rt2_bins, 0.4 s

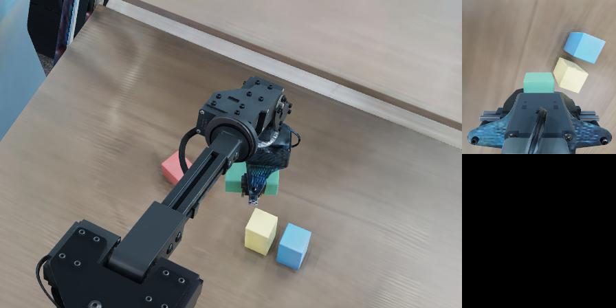R 351 2 96, -3 0 -100, -93 -37 3, 30. Camera 10 -139 851, 41 21 -89, 45 -90 0

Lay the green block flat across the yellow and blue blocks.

0 108 103 129 127 128 91 255
